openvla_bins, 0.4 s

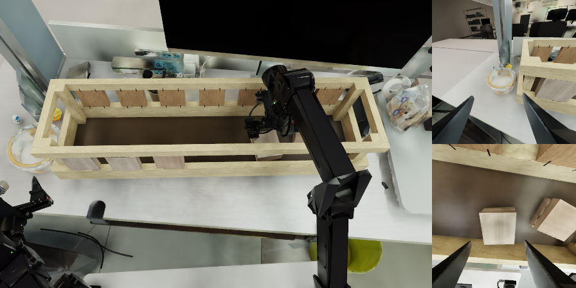R 158 -25 876, -4 43 90, 98 -14 11, 87. L -481 103 726, -31 -70 64, 95 -26 18, 86. Camera 892, 3 -46 -89

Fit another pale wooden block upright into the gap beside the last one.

128 131 131 128 128 128 255 128 128 128 128 128 128 255
